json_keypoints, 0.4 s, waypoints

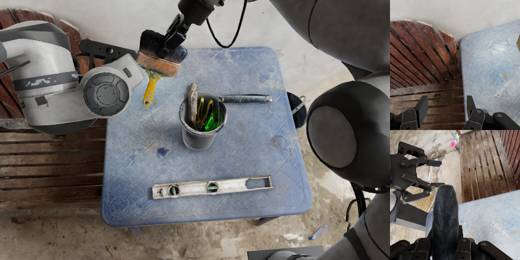R 579 12 429, -29 62 -73, 90 -7 -42, 29. L 523 182 366, 59 25 -77, -4 -94 -34, 56. Camera 78 -11 1005, 42 -7 -91, -7 -100 5
{"right": {"points": [613.4, -62.8, 516.6, 556.3, 13.2, 439.4, 600.8, 9.8, 418.8]}, "left": {"points": [451.5, 151.8, 457.6, 520.9, 146.1, 352.7, 524.3, 217.8, 378.8]}}

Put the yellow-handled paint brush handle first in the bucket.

{"right": {"points": [547.4, -104.5, 566.1, 523.7, -45.0, 464.1, 543.4, -48.4, 459.6]}, "left": {"points": [448.8, 155.2, 456.9, 515.4, 151.6, 350.2, 518.3, 222.4, 376.4]}}
